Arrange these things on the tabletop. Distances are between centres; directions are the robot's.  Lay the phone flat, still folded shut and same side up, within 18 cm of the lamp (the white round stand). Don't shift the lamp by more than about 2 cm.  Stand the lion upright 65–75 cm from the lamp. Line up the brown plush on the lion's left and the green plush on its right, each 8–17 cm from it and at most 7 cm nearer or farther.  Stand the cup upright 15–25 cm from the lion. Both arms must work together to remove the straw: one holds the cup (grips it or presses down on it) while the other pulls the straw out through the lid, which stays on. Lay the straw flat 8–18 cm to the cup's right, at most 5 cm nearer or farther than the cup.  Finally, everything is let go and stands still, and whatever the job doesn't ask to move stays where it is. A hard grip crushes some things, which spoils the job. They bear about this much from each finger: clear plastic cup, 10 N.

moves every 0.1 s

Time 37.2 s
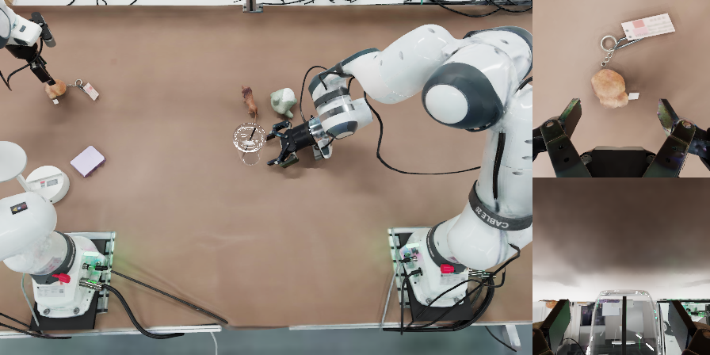C569 R501751372416552487516500401085e591612341 L325732431502600500552499415084e344602331

L478548512500503502500
L480536510500503502500
L480526508500502503500
L480521507500502503500
L480521506500502503500
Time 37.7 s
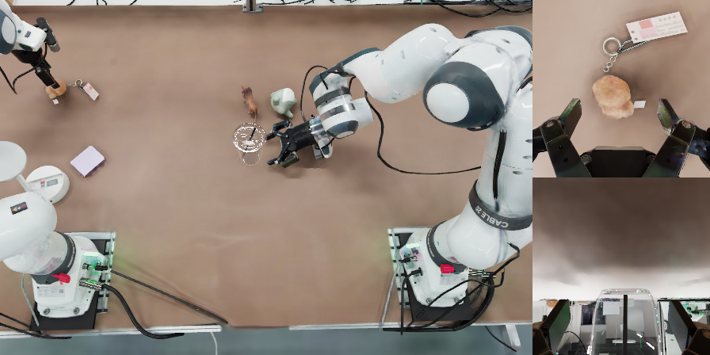C569 R501751372415551487515500401085e592612341 L325737433503600501551499414084e342606334

L480521505500502503500
L481522504499502503500
L481522504499502503500
L481522504499502503500
L481522504499502503500
L481522504499502503500
L483522504
L489520504
